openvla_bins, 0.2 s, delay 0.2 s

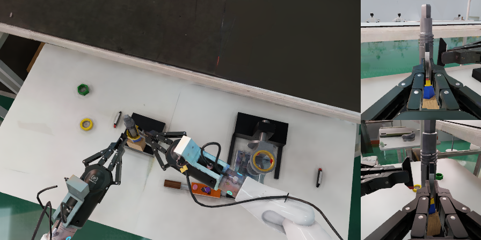R -97 39 783, -85 -43 31, 52 -80 29, 6. L -156 57 776, 51 -83 20, 86 49 -18, 6. Camera 931, 0 -35 -94

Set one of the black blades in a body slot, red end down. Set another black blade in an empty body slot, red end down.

128 128 129 128 128 128 0 128 128 128 128 128 128 0
